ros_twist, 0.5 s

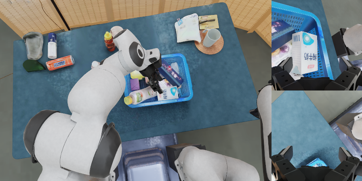R 213 -441 369, 1 0 -100, -76 65 -1, 85. L 385 -139 164, -54 -49 -68, -83 21 51, 85. Camera 152 25 1044, 25 -4 -97, -16 -99 0

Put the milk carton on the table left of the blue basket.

right_twist: {linear: {x: 0.000, y: 0.000, z: 0.000}, angular: {x: 0.00, y: 0.00, z: 0.00}}
right_gripper: {position: 0.085}
left_twist: {linear: {x: 0.003, y: -0.013, z: -0.007}, angular: {x: 0.01, y: 0.02, z: -0.01}}
left_gripper: {position: 0.085}
